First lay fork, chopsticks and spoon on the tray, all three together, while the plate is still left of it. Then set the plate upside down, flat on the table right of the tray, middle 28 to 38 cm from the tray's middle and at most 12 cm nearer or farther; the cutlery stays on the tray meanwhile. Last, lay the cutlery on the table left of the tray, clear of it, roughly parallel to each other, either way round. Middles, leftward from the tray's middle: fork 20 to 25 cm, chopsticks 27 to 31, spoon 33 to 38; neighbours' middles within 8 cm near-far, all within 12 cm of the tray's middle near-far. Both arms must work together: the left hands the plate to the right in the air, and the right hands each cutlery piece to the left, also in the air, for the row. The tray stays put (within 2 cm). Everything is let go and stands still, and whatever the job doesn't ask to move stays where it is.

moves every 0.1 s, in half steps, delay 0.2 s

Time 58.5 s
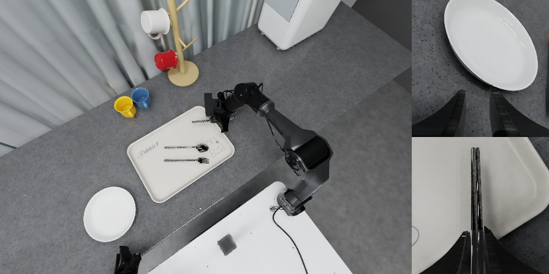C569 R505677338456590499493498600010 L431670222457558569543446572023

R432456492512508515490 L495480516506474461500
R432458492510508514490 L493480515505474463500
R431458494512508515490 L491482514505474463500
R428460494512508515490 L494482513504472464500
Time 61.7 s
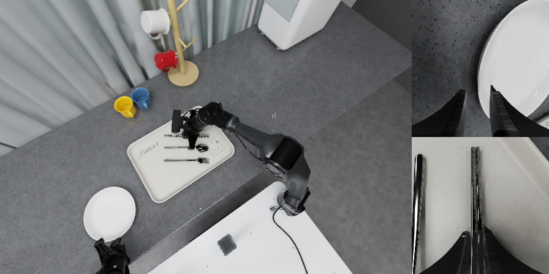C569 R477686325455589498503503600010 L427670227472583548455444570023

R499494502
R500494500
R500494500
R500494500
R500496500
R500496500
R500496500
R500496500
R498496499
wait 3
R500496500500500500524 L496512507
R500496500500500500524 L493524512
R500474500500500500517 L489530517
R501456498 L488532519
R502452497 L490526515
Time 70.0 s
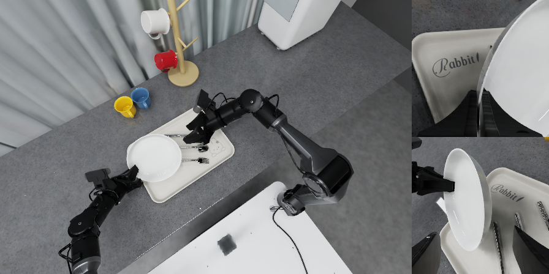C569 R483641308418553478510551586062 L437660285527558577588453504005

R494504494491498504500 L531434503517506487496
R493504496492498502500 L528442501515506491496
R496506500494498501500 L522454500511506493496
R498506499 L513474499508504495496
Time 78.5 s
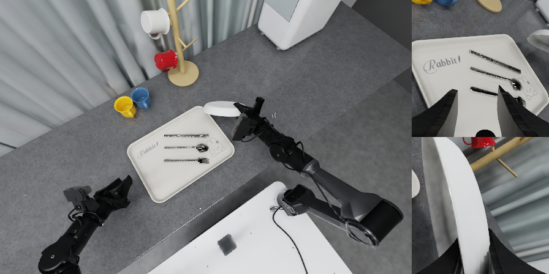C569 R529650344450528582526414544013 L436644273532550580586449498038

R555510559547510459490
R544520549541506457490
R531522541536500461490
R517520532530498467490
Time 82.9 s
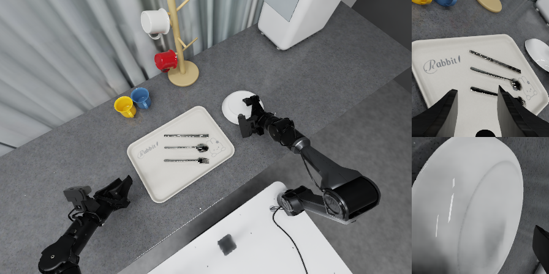C569 R544677352475574563470432567098 L436644273532550580586449498038

R519498462494504501500
R519498462
R517496466
R512496477
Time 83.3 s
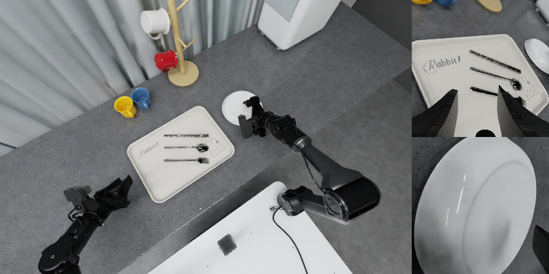C569 R546677348477577560469436570098 L436644273532550580586449498038

R511496479
R510496480
R511496479
R512496477
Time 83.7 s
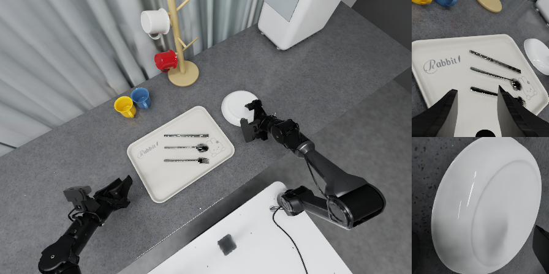C569 R547677345477577560469436570098 L436644273532550580586449498038

R512496477
R511496483
R506496490
R506496494
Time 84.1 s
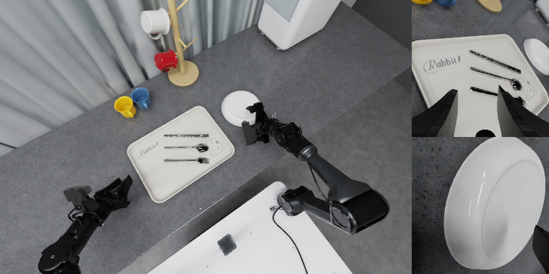C569 R549677342477577560469436570099 L436644273532550580586449498038

R505496496
R505496496
R505496496
R502496497
R501496498
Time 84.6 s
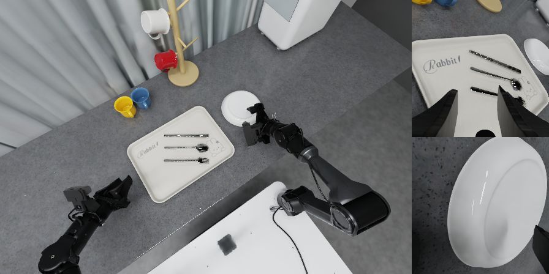C569 R549677341477577559469437571098 L436644273532550580586449498038

hold
hold
hold
hold
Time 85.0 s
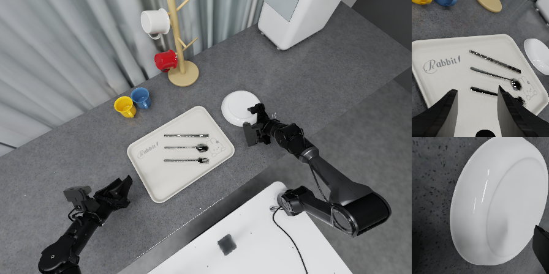C569 R550677341477577559470437571099 L436644273532550580586449498038

R500468500500500500460
R500438500500500500460
R470436495495500508460
R440450490488500519473
R430470487486500522486
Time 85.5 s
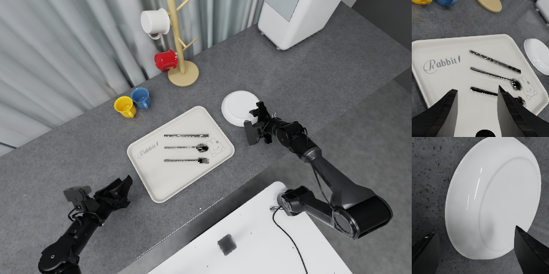C569 R549670341477578558471437572052 L436644273532550580586449498038

R420486485480500520500
R414498483475500520500
R415502484475500517500
R415504481473500516500
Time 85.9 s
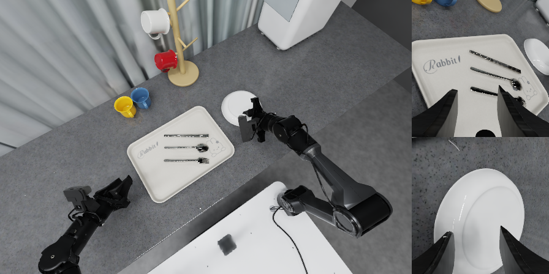C569 R537667339469580551479441578038 L436644273532550580586449498038

R410506481470502517500
R417506481471502515500
R416508480471502515500
R411508477470502514500
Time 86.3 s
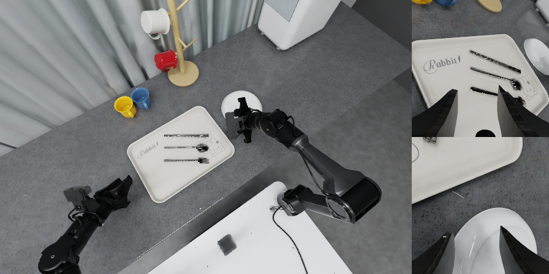C569 R524669336462584539485452587038 L436644273532550580586449498038

R415506477471504512500
R415508474470504510500
R413508473469506508500
R418508472470506510500
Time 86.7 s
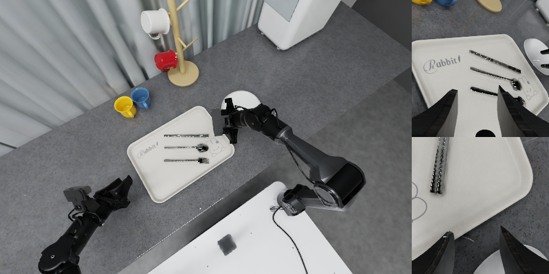C569 R511671334458587527490466593038 L436644273532550580586449498038

R417508471469506508500
R413508469469506508500
R418508469469506508500
R425512469468508506500
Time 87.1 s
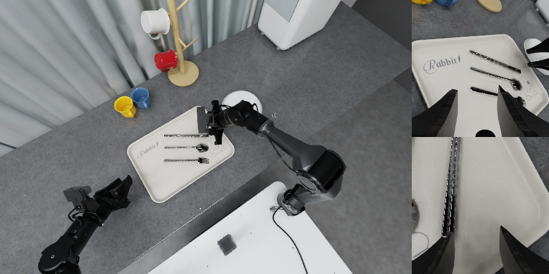C569 R497675331456589515495481598038 L436644273532550580586449498038

R435514468471506505500
R444512469475506503500
R456504472479504503500
R473502476486502503500
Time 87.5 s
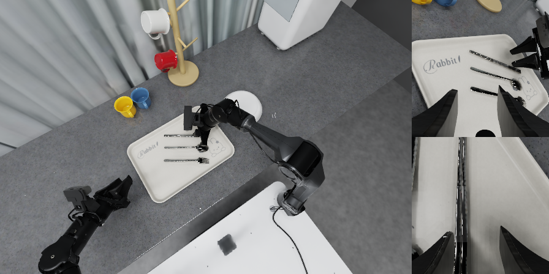C569 R486681329456590504501496600038 L436644273532550580586449498038

R485502479491498504500
R491500480495496504500
R493500481
R494500484
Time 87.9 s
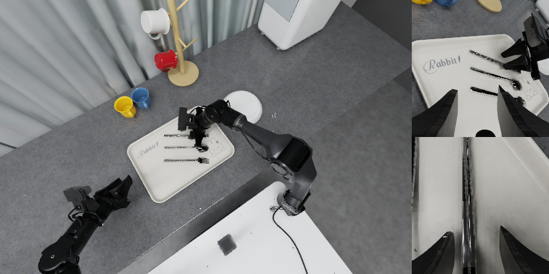C569 R483685327457590500504502600038 L436644273532550580586449498038

R494500484
R494500484
R496504483
R497504482
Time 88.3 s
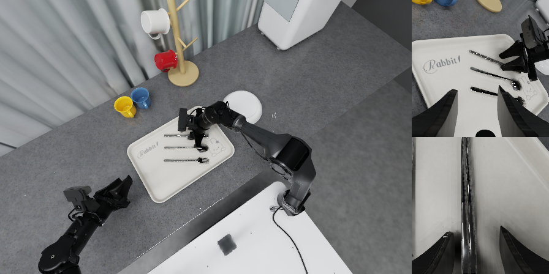C569 R483686328455589501504501600038 L436644273532550580586449498038

R500504481
R503504481
R503504481
R503504481
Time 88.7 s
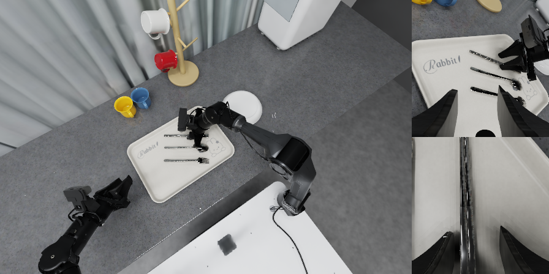C569 R482686328454589501504501600038 L436644273532550580586449498038

R503504481
R502504482
R504504483
R505504489
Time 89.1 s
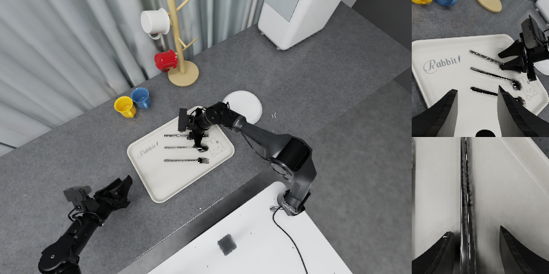C569 R482686327453588501504501600038 L436644273532550580586449498038

R504504490
R503504492
R503502492
R502502494
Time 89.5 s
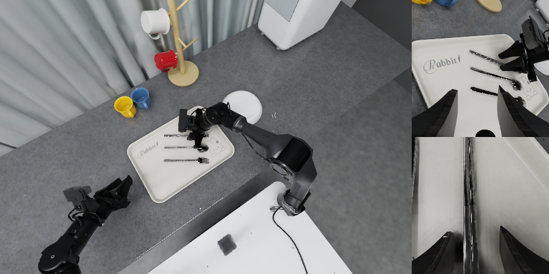C569 R482686327453588501503501600038 L436644273532550580586449498038

R502502494
hold
hold
hold
hold
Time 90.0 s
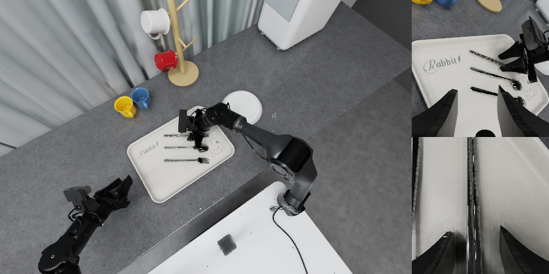C569 R482686326454589500503501600038 L436644273532550580586449498038

R502502501500502500462
R502502501500502500462
R500502500500502500478
R501496503500502500489
R501498503500502500489
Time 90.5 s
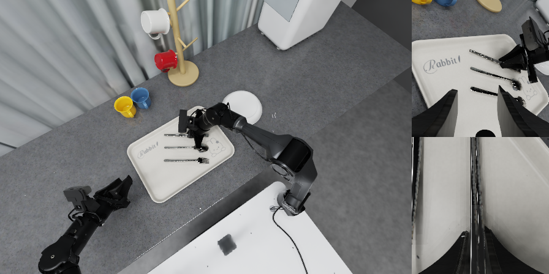C569 R482686326454589500503501600011 L436644273532550580586449498038

R501498503500502500489
R501472503 L504494500500506514500
R501448503 L510488499499512528500
R492432490508488503490 L517488499499518539500
R481418485520476510490 L524490499497522546500
R466414479525466516490 L529492499498524548500
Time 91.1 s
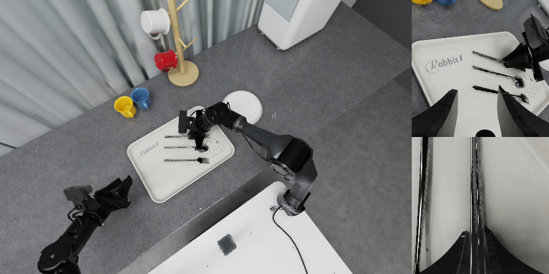C569 R484685323458591495500506600011 L436644273531554578590456494038

R459410472528462520490 L528494501498524548500
R457416468527460522490 L525496502498524548500
R456420465525460521490 L523496501499526547500
R455422462524460522490 L522498500499526547500
